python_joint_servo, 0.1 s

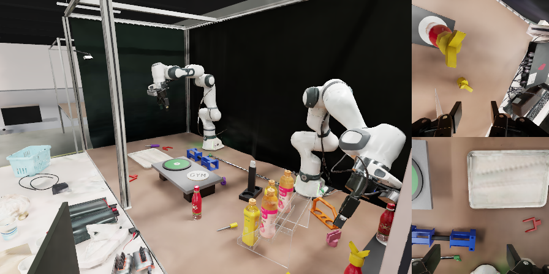R joints 8 -1 1 -93 -1 83 6, 502 -445 448, -15 -4 -99, 4 -100 3, 87. L joints 32 16 11 -104 -44 134 -40, 573 953 283, 56 -10 -82, 78 39 49, 43. Camera 1284 1222 755, -56 -78 -28, -82 58 0
right.servo_j([0.147, -0.019, 0.018, -1.616, -0.020, 1.451, 0.100])
right.gripper.move(0.087)
left.servo_j([0.565, 0.285, 0.194, -1.817, -0.769, 2.333, -0.702])
left.gripper.move(0.043)

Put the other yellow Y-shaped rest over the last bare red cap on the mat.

left.servo_j([0.537, 0.285, 0.178, -1.796, -0.670, 2.343, -0.565])
left.gripper.move(0.042)
